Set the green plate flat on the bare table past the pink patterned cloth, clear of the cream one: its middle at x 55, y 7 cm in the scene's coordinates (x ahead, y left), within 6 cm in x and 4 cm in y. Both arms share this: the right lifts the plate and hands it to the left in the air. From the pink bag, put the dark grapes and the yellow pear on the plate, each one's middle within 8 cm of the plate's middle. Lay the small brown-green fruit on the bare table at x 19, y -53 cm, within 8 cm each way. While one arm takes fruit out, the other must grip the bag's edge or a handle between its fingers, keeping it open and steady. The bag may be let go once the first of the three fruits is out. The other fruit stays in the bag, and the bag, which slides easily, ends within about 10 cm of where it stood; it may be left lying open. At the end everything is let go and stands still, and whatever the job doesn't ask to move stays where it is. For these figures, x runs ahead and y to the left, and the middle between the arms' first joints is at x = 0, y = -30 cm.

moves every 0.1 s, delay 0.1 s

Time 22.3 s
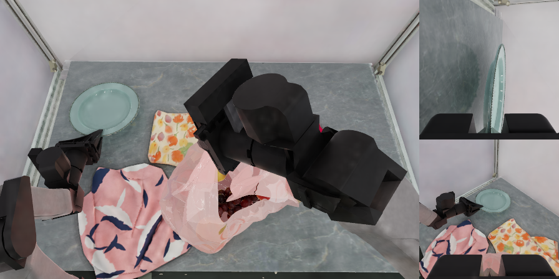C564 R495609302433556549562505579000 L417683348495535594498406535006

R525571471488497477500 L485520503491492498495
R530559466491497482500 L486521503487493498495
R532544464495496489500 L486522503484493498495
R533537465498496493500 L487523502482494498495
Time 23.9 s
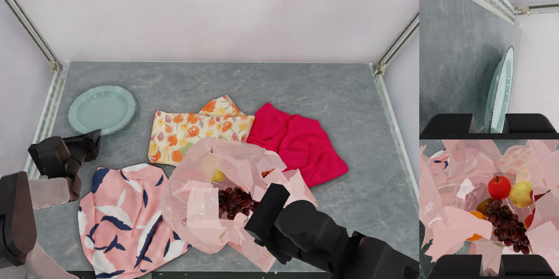C564 R525654271444575536556502583000 L414689351490549587495413548007

R500508501 L500515491493499498519
R501508501 L503503498
R501508501 L504499500502502499500
R501505501 L504498500502502499500
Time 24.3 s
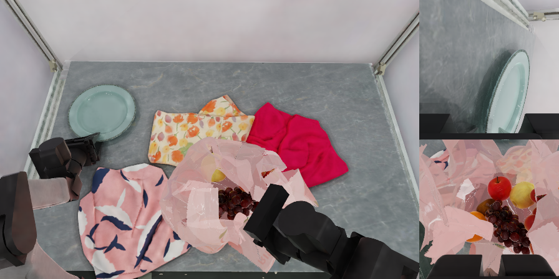C564 R525655271444575536556501583000 L412693348487556582493417555028

R500503501 L504498500502502499500
R500502501 L503498500
R500503500 L502499500
R500503500 L503499500
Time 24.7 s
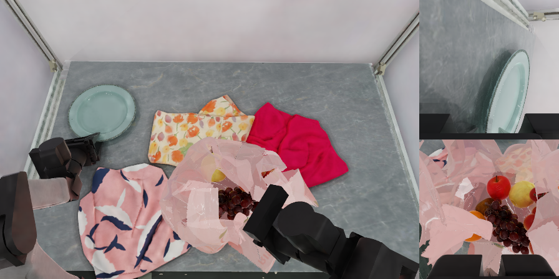C564 R525655272445575537556500583000 L412693348487556582493417555028

R500502500 L503499500
L503499501
L502499501
L502499502
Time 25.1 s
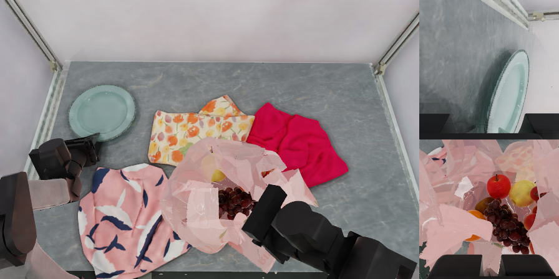C564 R525656272445575536556500583000 L413693348488555583493417555028

L502499502
L501499502
L500499502
hold
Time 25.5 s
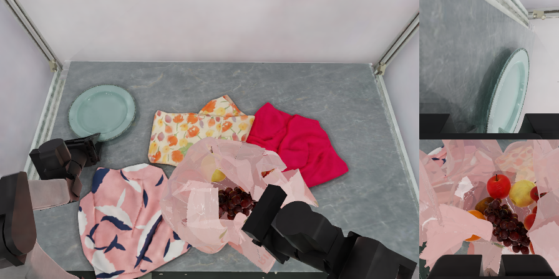C564 R525656272445575536556500583000 L413693348489555583493416554028

hold
hold
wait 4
R496500504 L500498499499500500500
R491500508500499501500 L500497497498500500500
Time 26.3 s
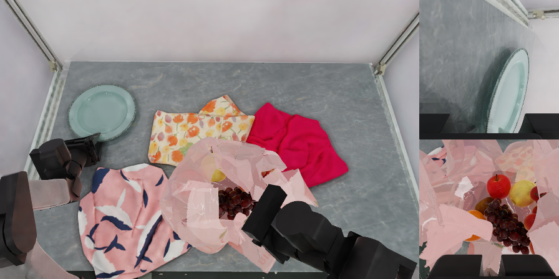C564 R525656272446576536556500583000 L413693348489555583493416554028

R480499518501499502526 L501495492495500499500
R470494528502499504526 L502493487492500499500
R456489539504499507540 L503486481490500499500
R447482549506499510526 L502478479489500499500
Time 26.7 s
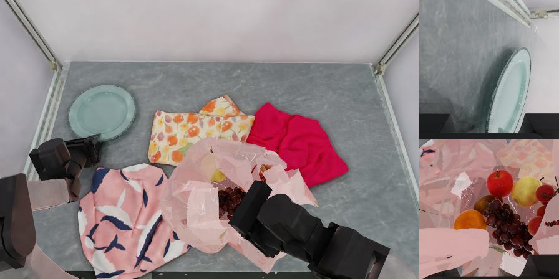C564 R521661275449579534555500584030 L413693346489557581492418557028

R440479551507498512539 L502468479491501500500
R438479549507497512522 L501463479492501501500
R435480542506495511512 L501461481493505504505
R433481537505494511500 L501460482494508508505
